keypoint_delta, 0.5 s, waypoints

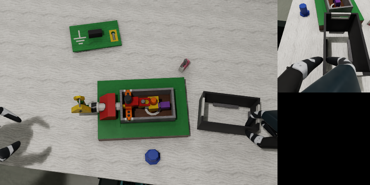R 266 904 222, -70 71 8, 11 0 99, 4, tips -8 81 197, 0 106 194, -12 80 139, -35 88 135, -57 99 133. L -262 781 187, 88 47 2, -10 16 98, 44, tips -16 74 181, -7 170 173, 5 111 123, 28 117 119, 51 127 115. Camera 1006, 0 94 33, 100 0 0

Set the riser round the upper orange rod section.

R464446455519516488511513479i500501500 L500500500500501504500499496t500500500i500499500
